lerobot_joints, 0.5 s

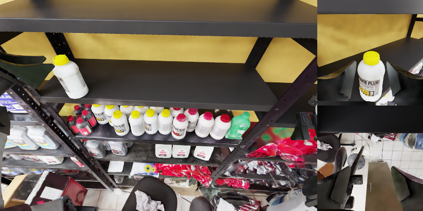R joints -36 98 124 -93 -16 -33, 275 -563 195, 46 1 -89, 1 -100 -1, 87. L joints 25 74 92 21 56 -35, 332 383 469, 74 -58 35, -62 -78 2, 66. Camera -49 9 703, 68 3 -74, 5 -100 0
{"right_j1.pos": -36.0, "right_j2.pos": 98.3, "right_j3.pos": 123.6, "right_j4.pos": -93.0, "right_j5.pos": -16.4, "right_j6.pos": -33.2, "right_grip.pos": 100, "left_j1.pos": 24.5, "left_j2.pos": 73.8, "left_j3.pos": 91.5, "left_j4.pos": 21.1, "left_j5.pos": 56.5, "left_j6.pos": -35.2, "left_grip.pos": 76}

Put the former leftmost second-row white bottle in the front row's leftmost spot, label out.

{"right_j1.pos": -36.0, "right_j2.pos": 98.3, "right_j3.pos": 123.6, "right_j4.pos": -93.0, "right_j5.pos": -16.4, "right_j6.pos": -33.2, "right_grip.pos": 100, "left_j1.pos": 16.7, "left_j2.pos": 76.3, "left_j3.pos": 93.4, "left_j4.pos": 15.2, "left_j5.pos": 49.0, "left_j6.pos": -25.8, "left_grip.pos": 77}
